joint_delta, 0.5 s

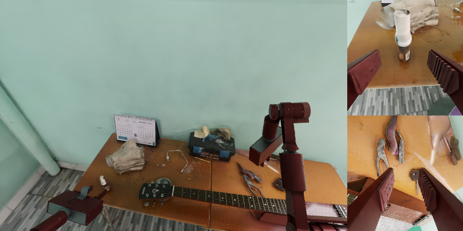R joints 139 -83 -88 -86 -13 126 -47, 526 -417 156, 2 -25 -97, 54 -81 22, 31. L joints 99 86 -73 -114 2 45 -1, 455 318 76, 77 -23 -60, -29 -96 0, 60. Base. Camera 102 1 781, 77 -3 -64, -3 -100 0

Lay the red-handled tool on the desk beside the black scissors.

R466515447633636321644501 L500500500500500500500499 B500500500
